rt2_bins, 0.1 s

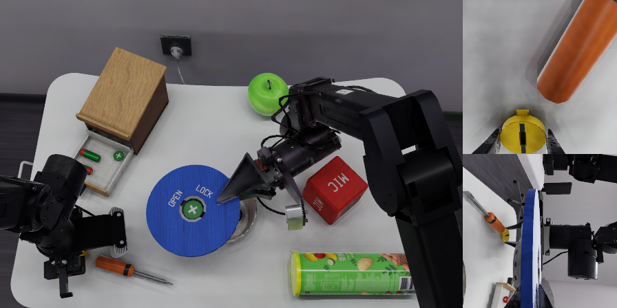R 289 -6 127, -51 85 -15, -4 14 99, 8. L 229 250 16, 0 1 -100, -98 -18 0, 30. Camera 7 0 865, 43 -2 -90, 0 -100 2

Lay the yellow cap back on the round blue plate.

0 128 128 128 128 128 128 255 130 123 141 127 128 120 196
